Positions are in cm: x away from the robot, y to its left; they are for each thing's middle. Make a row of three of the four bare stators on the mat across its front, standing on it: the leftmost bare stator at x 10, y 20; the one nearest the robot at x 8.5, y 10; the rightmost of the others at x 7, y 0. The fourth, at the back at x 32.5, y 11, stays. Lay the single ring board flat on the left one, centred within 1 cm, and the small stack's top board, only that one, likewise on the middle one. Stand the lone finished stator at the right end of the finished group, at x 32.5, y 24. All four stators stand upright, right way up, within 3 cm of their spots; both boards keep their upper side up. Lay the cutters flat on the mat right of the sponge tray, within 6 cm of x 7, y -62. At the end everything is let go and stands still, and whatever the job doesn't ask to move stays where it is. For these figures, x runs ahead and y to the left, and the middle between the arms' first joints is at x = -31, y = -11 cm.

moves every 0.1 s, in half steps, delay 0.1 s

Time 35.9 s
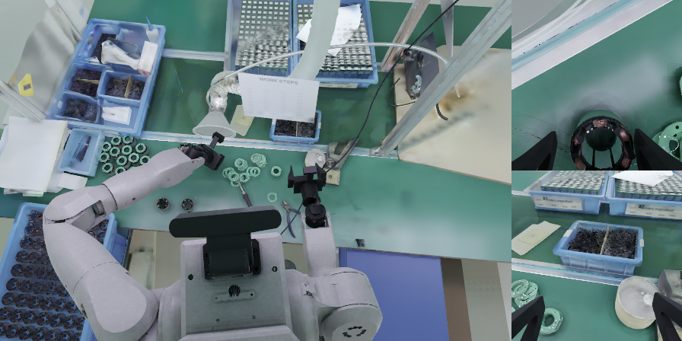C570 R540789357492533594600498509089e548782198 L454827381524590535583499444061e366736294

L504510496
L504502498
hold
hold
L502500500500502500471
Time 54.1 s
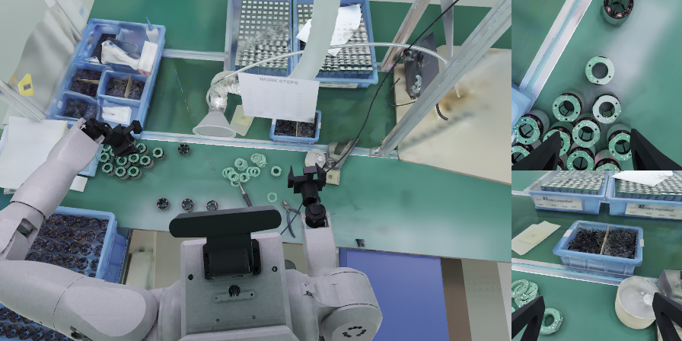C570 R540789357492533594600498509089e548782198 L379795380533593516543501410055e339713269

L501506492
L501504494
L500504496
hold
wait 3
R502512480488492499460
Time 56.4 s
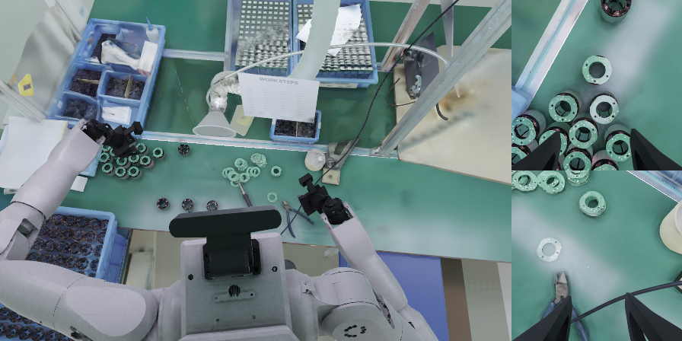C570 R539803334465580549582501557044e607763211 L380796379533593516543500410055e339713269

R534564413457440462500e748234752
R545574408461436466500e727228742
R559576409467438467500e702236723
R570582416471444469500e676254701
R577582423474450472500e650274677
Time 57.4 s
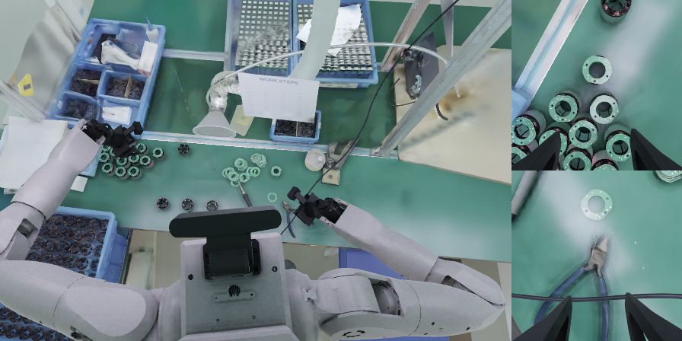C570 R536815322460588525558503581044e636735240 L380796379533593516543500410055e339713269

R549532492497486492500e525442538
R527508511502496496500
R502494518
R496496504
hold
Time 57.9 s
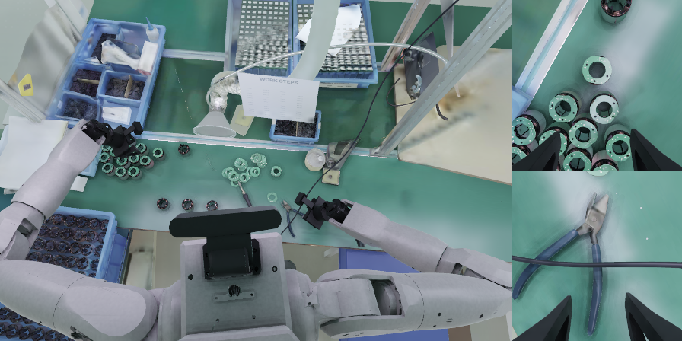C570 R544820319462591519552503586044e641725247 L380796379533593516543500410055e339713269

hold
R496504504500498500492
R494510503500498500492
R493512507
R494516503
R494516501
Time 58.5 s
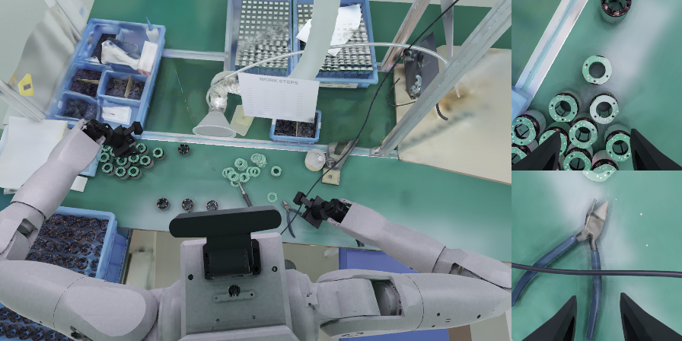C570 R543822320462590520551503586036e640727247 L380796379533593516543500410055e339713269

R494514503
R498510502
R498510502e499502510
R498512502e497504512
R497512508500498498500
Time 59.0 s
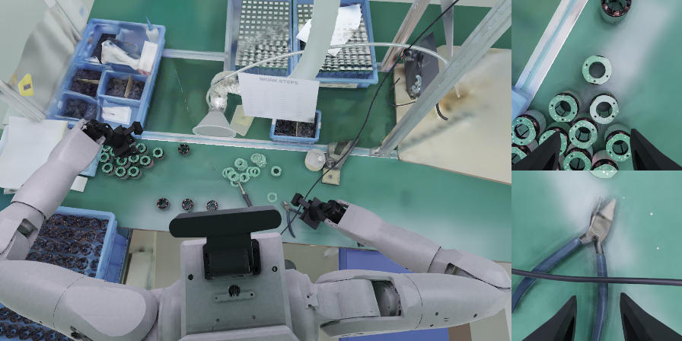C570 R541826318462591518550505586036e639730247 L380796379533593516543500410055e339713269

R499510514
R495512512
R494516503
R496518500
R496512502500498500500
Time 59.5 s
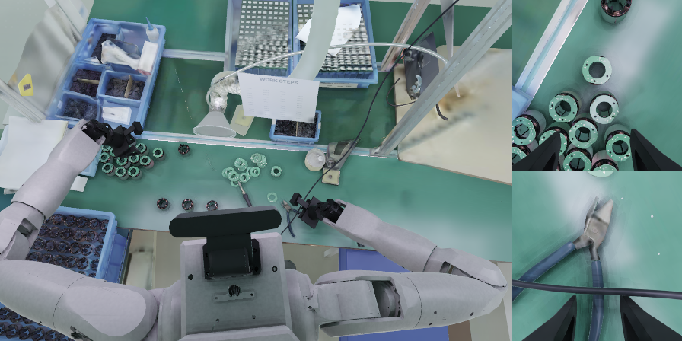C570 R540828321462591519550503586036e637733248 L380796379533593516543500410055e339713269

R498512504
R498514504
R498516502e497504510
R496514500e499502510
R501504506
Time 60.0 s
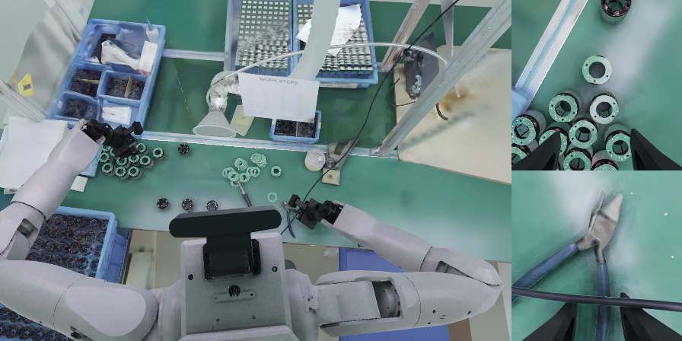C570 R539831321462591518549503587036e636735249 L380796379533593516543500410055e339713269

R503502506
hold
hold
R502502502500500500464
R500502500500500500464
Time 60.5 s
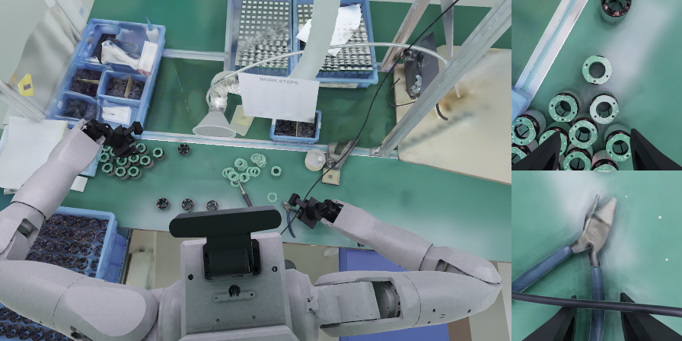C570 R539831321462590518549503587021e636735250 L380796379533593516543500410055e339713269

R502502502500500500480
R502502502500500500490
R502502502500500500490
R502504500500500500490
R502504500
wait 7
R530488503
R556474505
R578478505
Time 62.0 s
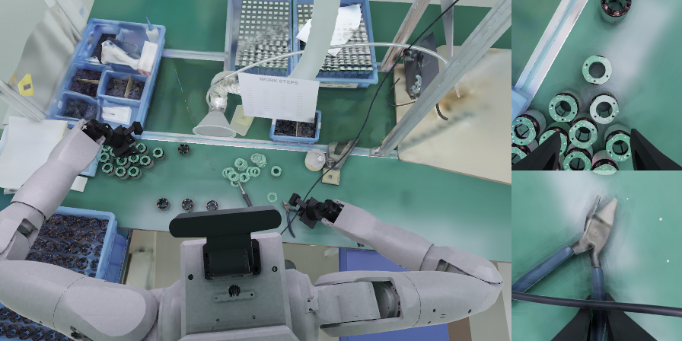C570 R543830321461590518550504587011e638731250 L380796379533593516543500410055e339713269

R585486514
R577492509
R554494507
R552496503
R561494510
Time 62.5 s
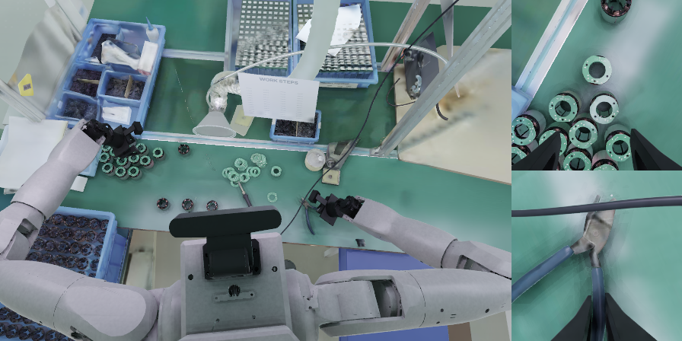C570 R560828324462590519549503587011e644716251 L380796379533593516543500410055e339713269

R573494513
R559496511
R555494511
R559492511
R572494509
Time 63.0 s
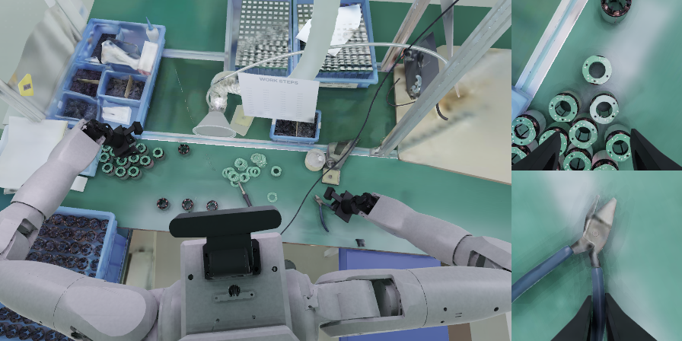C570 R573827326460590519549504587011e646706253 L380796379533593516543500410055e339713269

R561496510
R557494509
R557494509
R569494510
R557496509
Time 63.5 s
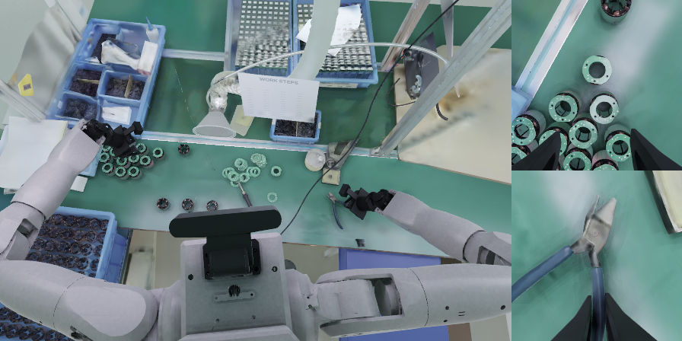C570 R590826330461590519549503587011e647699254 L380796379533593516543500410055e339713269

R553494517
R554496521
R566496528
R548498523
R539496532
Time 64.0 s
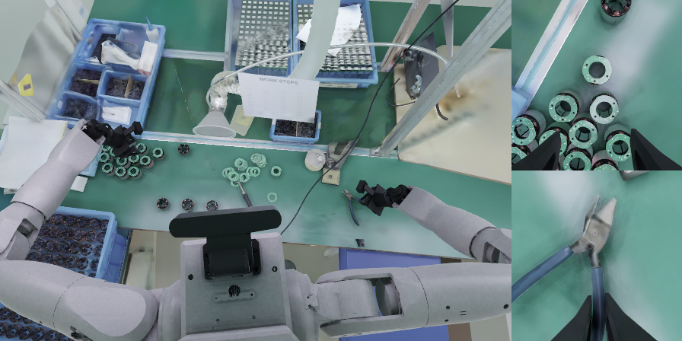C570 R605827333463591518550503586011e647697254 L380796379533593516543500410055e339713269

R536494542
R540496548
R531498539
R512498521
R507504517
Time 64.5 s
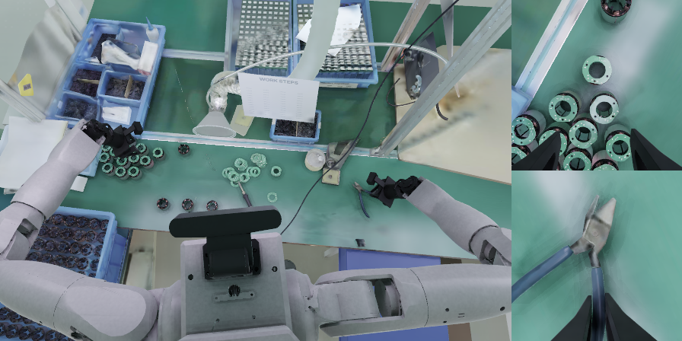C570 R613827341463591518550503587011e647701254 L380796379533593516543500410055e339713269

R509510515
R508510519
R505508514
R503504514
R501500512
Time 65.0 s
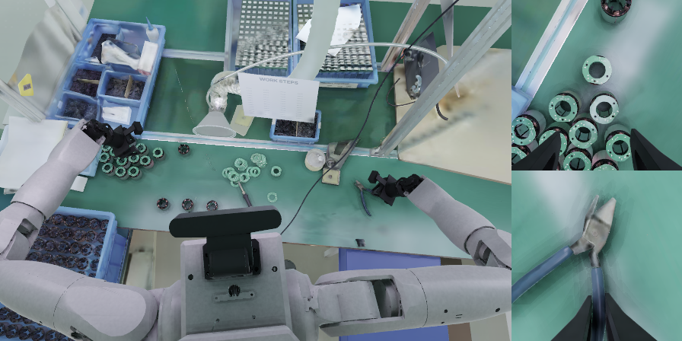C570 R616830343462591518550504587011e646706254 L380796379533593516543500410055e339713269

R497502508
R495506506
R496508504
R494506503
R494502503
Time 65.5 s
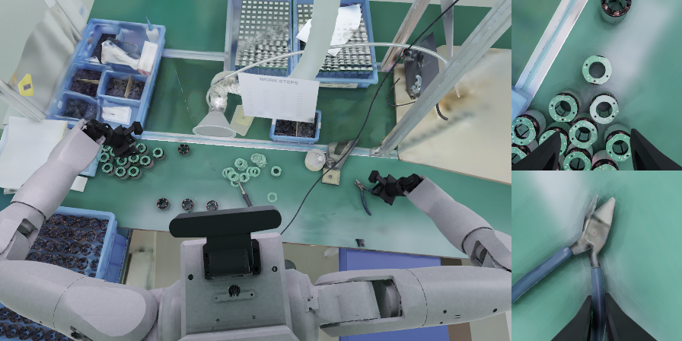C570 R616831344462591518549504587011e646708254 L380796379533593516543500410055e339713269

R494502501
R494502501
R494502501
R494502501
R492502501
R494500501
R494500501
R494502501500500500540
R494500501500500500540
R488474499500500502540
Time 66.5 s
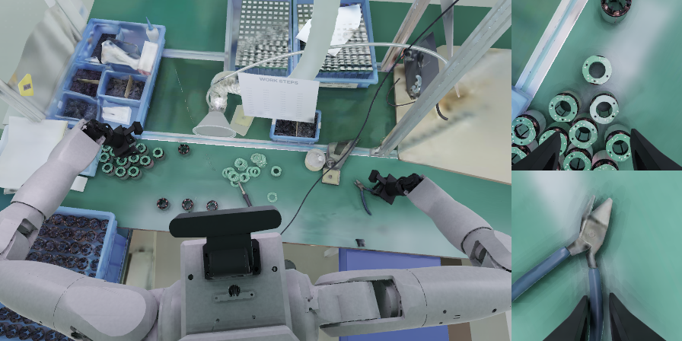C570 R616831345462591519550502587038e646707254 L380796379533593516543500410055e339713269

R488446497500498500524
R470442497500496498510
R460450498499496494500
R446460499
R428472495
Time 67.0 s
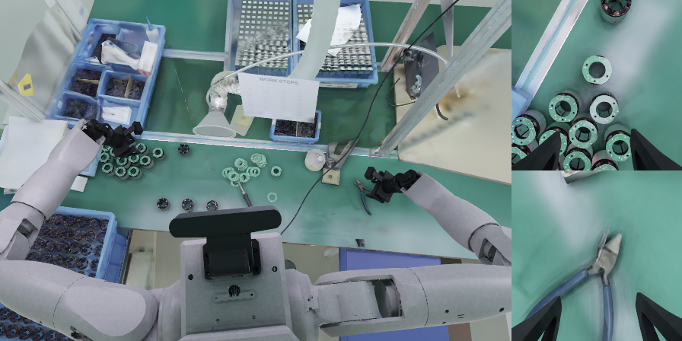C570 R606821344462591518548503588062e647700255 L380796379533593516543500410055e339713269

R432480498500496500500
R432482498
R430482500500496500500
R426482499500494500500
R428482501
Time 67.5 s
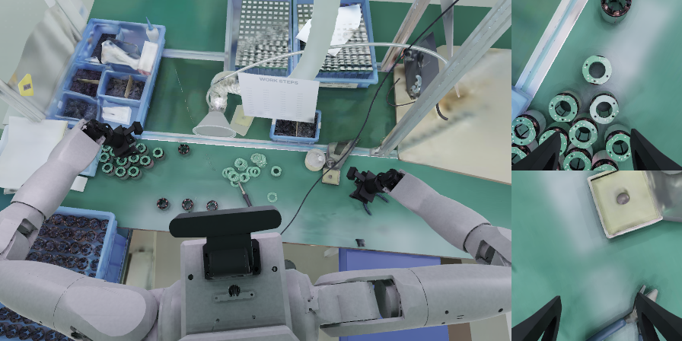C570 R589818342462591515545504589062e646703255 L380796379533593516543500410055e339713269

R426482501500496498500
R426482499500494498500
R424482501
R426482501502496500500
R426482501500494500500
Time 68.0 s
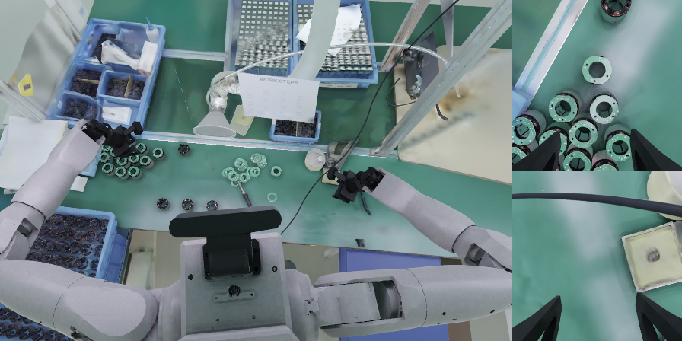C570 R571815341463592513542504590062e644711256 L380796379533593516543500410055e339713269

R426480501
R426482501502496500500
R424486497502494500500
R426488499e475564506
R424496497500496500500e471568509
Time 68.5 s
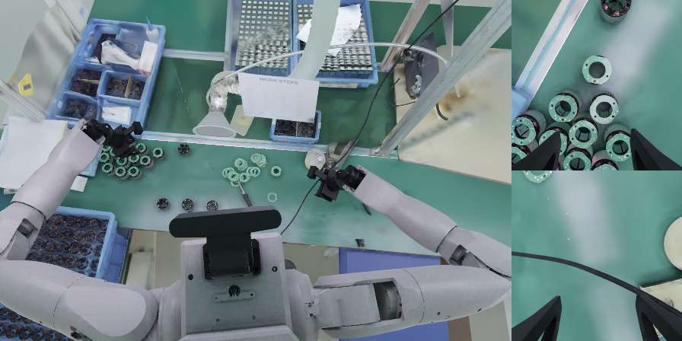C570 R553811342463592513539502592062e640724258 L380796379533593516543500410055e339713269

R420504493498496500500
R422506493498494500500
R424504501
R426508501502496500500
R426512497
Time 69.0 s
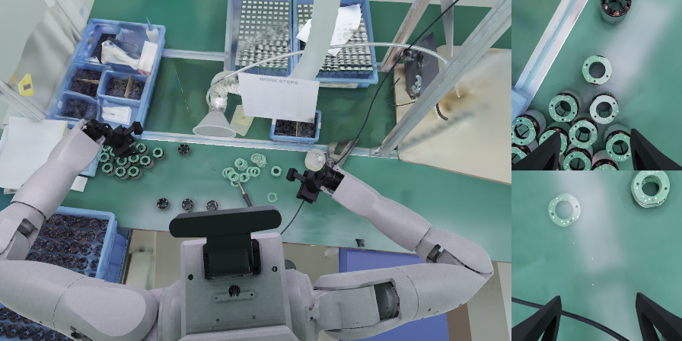C570 R535813341464593511536502593062e632740261 L380796379533593516543500410055e339713269

R424518495500496502500
R432518500e463542531
R442516503500498500500e467532531
R461508506
R477512510
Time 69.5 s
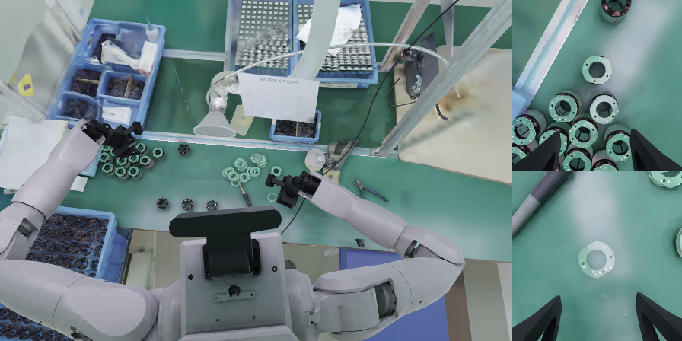C570 R518818338462592509532505595062e623750266 L380796379533593516543500410055e339713269

R487522507
R492524503
R492522499498498498500e495500514
R492516501e498496518
R497508510
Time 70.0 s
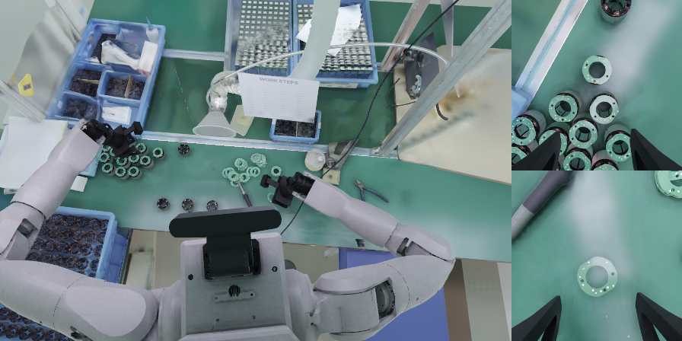C570 R515824337464593507532505595062e620753268 L380796379533593516543500410055e339713269

R499506514
R495510506
R496512502
R500508502
R504504500e505490509
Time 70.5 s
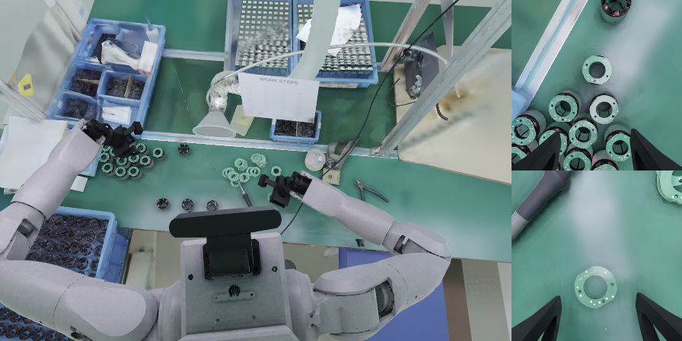C570 R513825339463593509532504595062e618754270 L380796379533593516543500410055e339713269

R504502500e507490507
R506498505
R509498507
R510500505
R508500503
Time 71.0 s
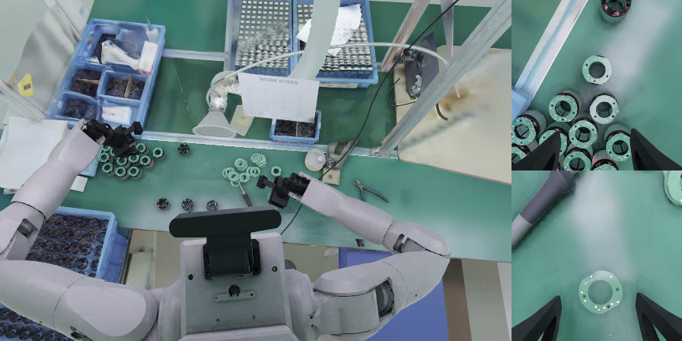C570 R513826339463593509532504595062e618754271 L380796379533593516543500410055e339713269

R504502498
hold
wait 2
R496512498
R492520497
R490522497
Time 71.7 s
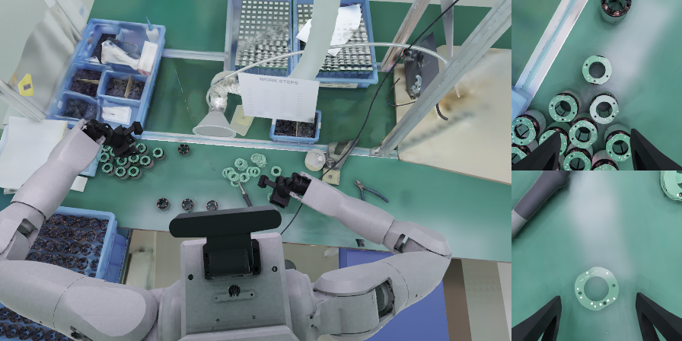C570 R514826339464593509532503595062e618754271 L380796379533593516543500410055e339713269

R486518495
R489516493
R496516496e501494510
R498518498e503492512
R500512500
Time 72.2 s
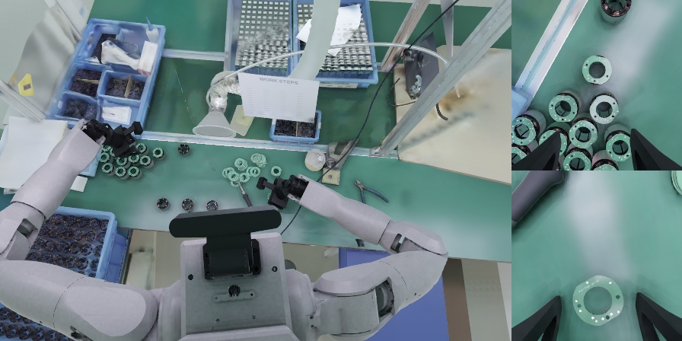C570 R512831338464593509532503595062e617755271 L380796379533593516543500410055e339713269

R502508504
R500508498
R500508498
R500508500e503492508
R502508500e503492508
R502508498
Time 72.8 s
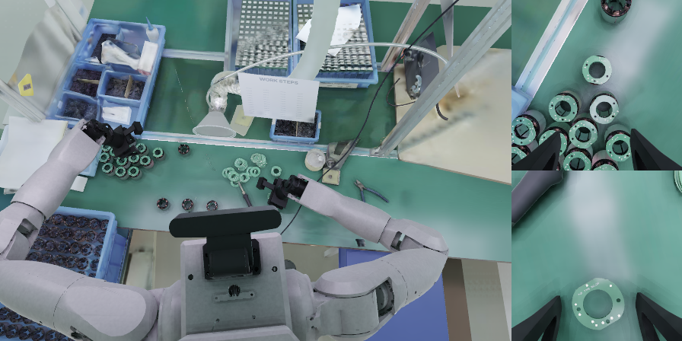C570 R512831339463592509532503595062e617754273 L380796379533593516543500410055e339713269

R502506498
R502506498
R502506498
R502506498
R502506498
R502506498500500500476
R502506498500500498476
R504508498500500498487
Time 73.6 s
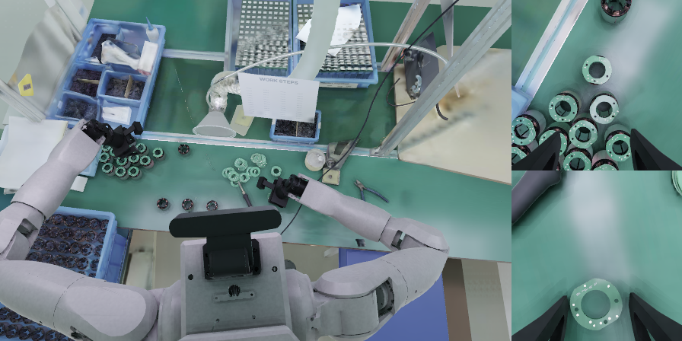C570 R512831339462592509532504595042e618753274 L380796379533593516543500410055e339713269

R504506500
R504506500
R504506500
R504506500502500498506
R504506500
R504508498
R504506498
R498476500
R492446497
R464414495
R448398497
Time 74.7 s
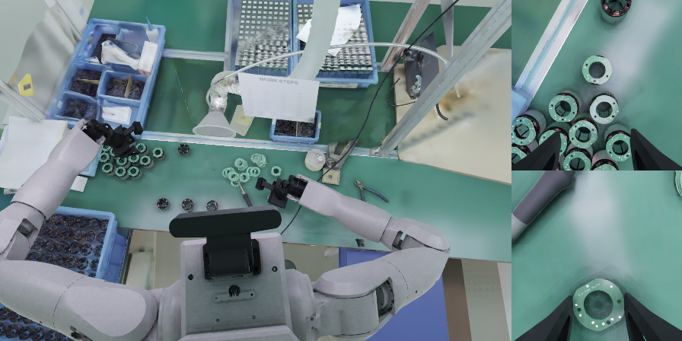C570 R510826337463593508533505594042e618752276 L380796379533593516543500410055e339713269

R433416510e499420624
R419432507e482424635
R403440501e462428647
R414448500e464434633
R400454501e446450630
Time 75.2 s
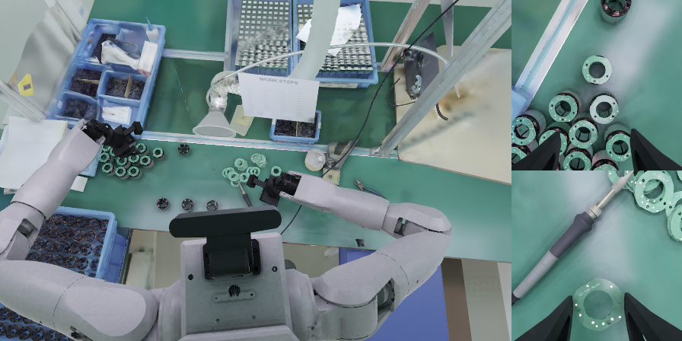C570 R501818337463592509533504594042e617745289 L380796379533593516543500410055e339713269

R384460497e430464630
R376466497e416474627
R396472498e426474608
R396476498e421488593
R397480503e419500577
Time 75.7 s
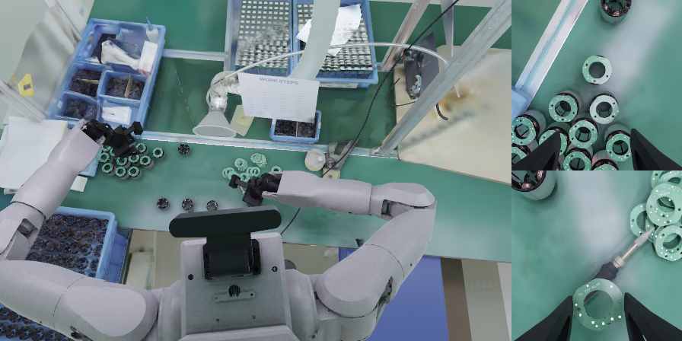C570 R484815335464593509533504594042e606742304 L380796379533593516543500410055e339713269

R401482501
R436488496
R445498487e453498536
R443502491e444494543
R426494497
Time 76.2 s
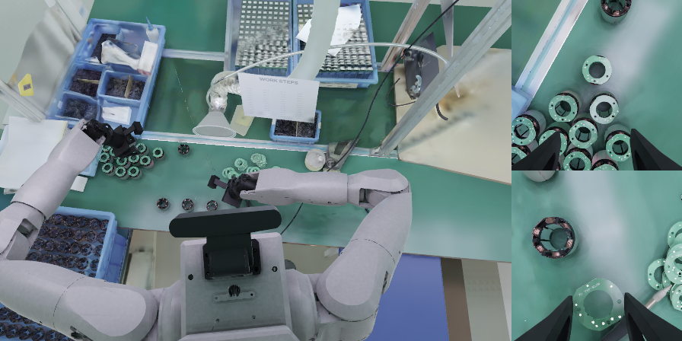C570 R468816333466594508533504594042e592743316 L380796379533593516543500410055e339713269

R434480502
R438488494e447492533
R438498492e438490537
R426496497
R436484498
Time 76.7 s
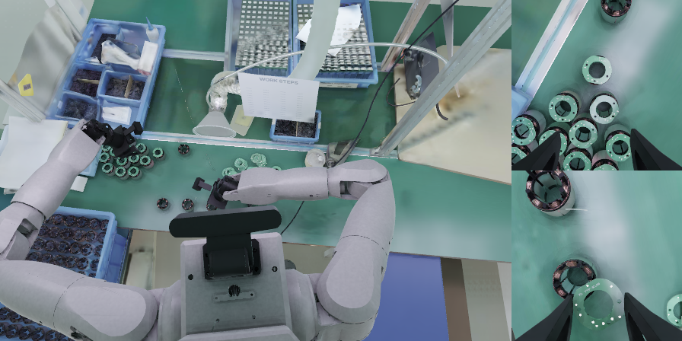C570 R452814334465593510533502594042e578743323 L380796379533593516543500410055e339713269

R441490489
R438496492e437488528
R426500491e423486533
R440490493
R438482496
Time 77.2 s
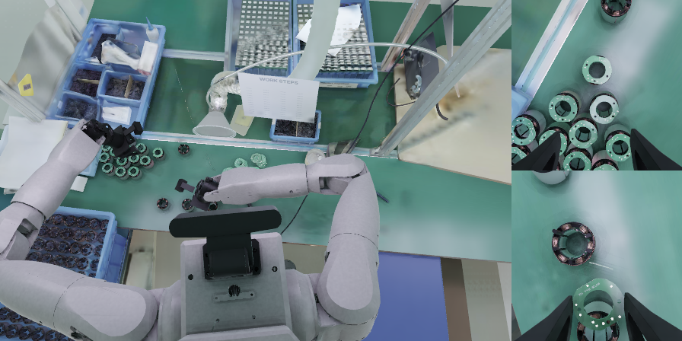C570 R438814332465593509532503595042e564744328 L380796379533593516543500410055e339713269

R436494496
R426498495e422494517
R441492489e440482519
R439488486
R438492496
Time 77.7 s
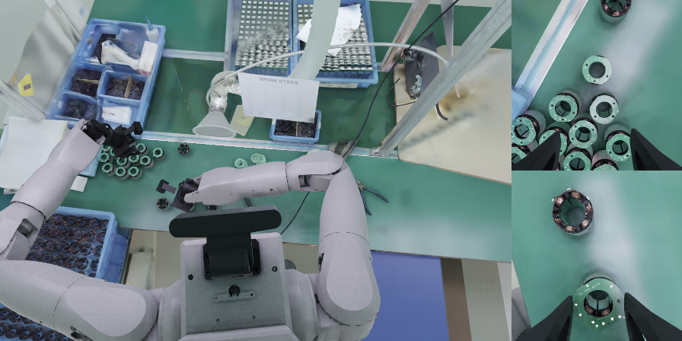C570 R422811330463592509532503595042e548743330 L380796379533593516543500410055e339713269

R438498498
R445496489
R453500488e451488506
R465508491e459486506
R474510500
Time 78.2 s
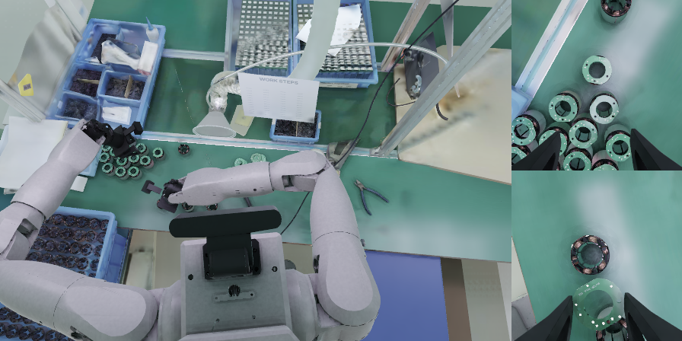C570 R410813330464593510532503595042e537743331 L380796379533593516543500410055e339713269

R476504502
R480504498
R484504499
R484504497
R482504496
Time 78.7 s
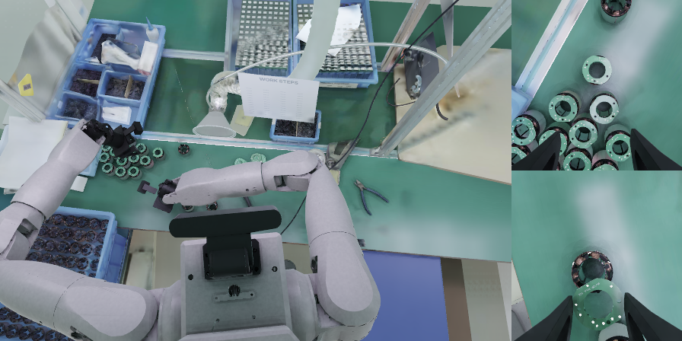C570 R406814331464593510533502594042e532743331 L380796379533593516543500410055e339713269

R484504497
R488502495
R495502493
R499502494
R500500496
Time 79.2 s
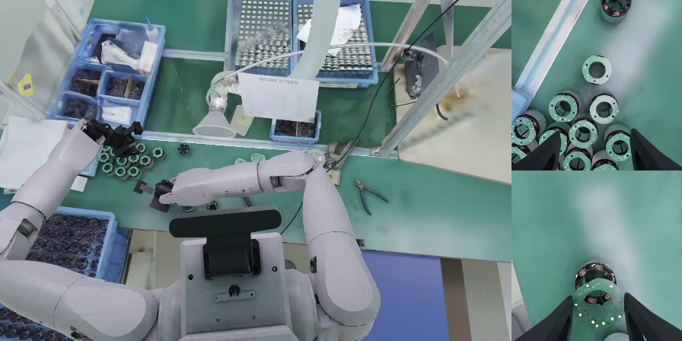C570 R404814331464593510533502595042e529743330 L380796379533593516543500410055e339713269

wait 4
R494510501
R490518503
R490518503
R492510501
R496512500
R498514500
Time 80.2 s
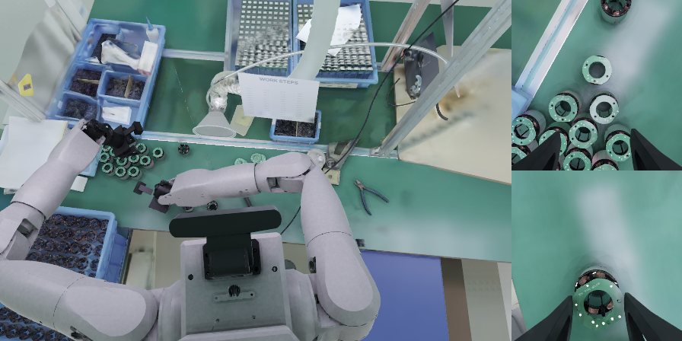C570 R402817331463592510532502595042e527743329 L380796379533593516543500410055e339713269

R498518500
R498518500
R498510500e497516488
R498504500e501516490
R502508496
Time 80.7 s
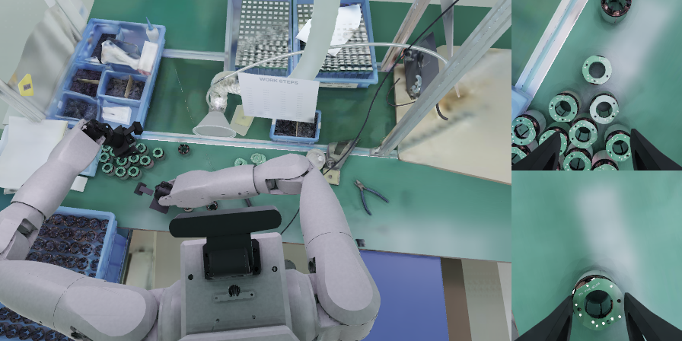C570 R401820331463592511532502595042e527745328 L380796379533593516543500410055e339713269

R502504498
hold
hold
R502500500500500498521
R502500500500500498521
R512474503500500500513
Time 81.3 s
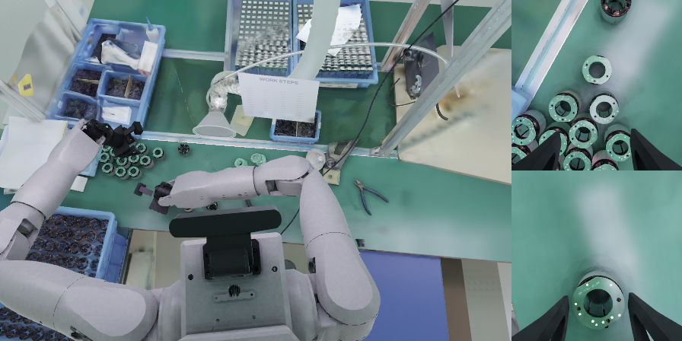C570 R401820331464593510532502595061e528745328 L380796379533593516543500410055e339713269

R524446506
R547450512
R565466532
R579480535
R554490525
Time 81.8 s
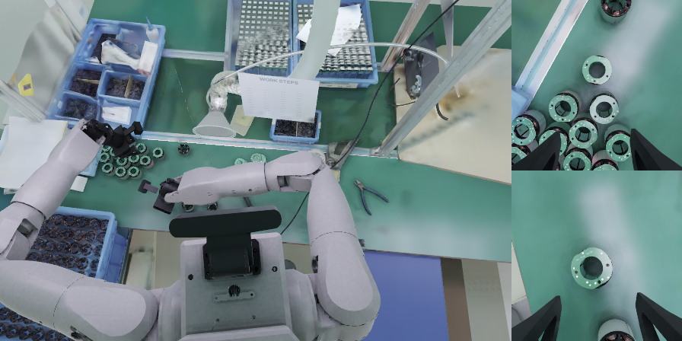C570 R412812333463593509532503595062e537743331 L380796379533593516543500410055e339713269

R550496521
R555496515e551476513
R569496518e565474512
R554498527
R554498529
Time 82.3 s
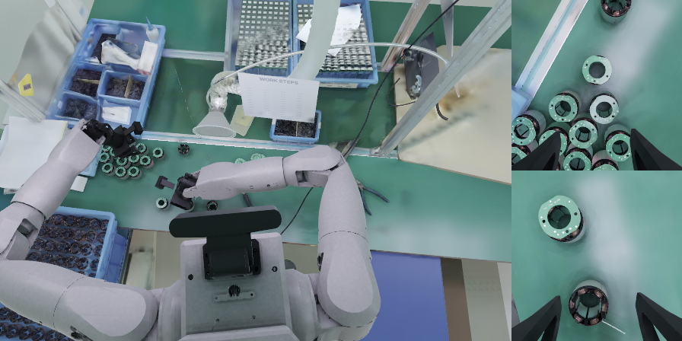C570 R427813337464593509532503595062e551739333 L380796379533593516543500410055e339713269

R558496521
R568494520
R554500523
R556500527
R558496521
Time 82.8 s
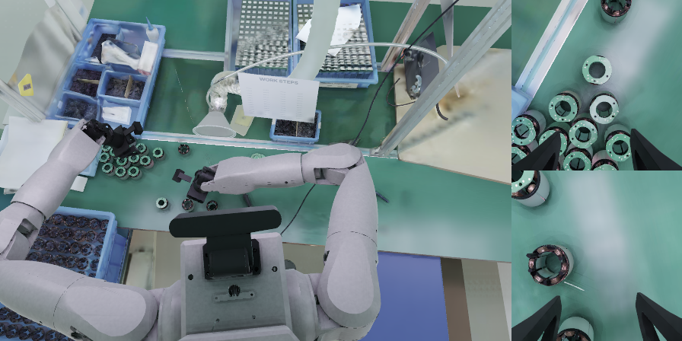C570 R439813342464593510533502594062e564736333 L380796379533593516543500410055e339713269

R568494520e568492484
R552498523e550500484
R556504521
R559500517
R571498519
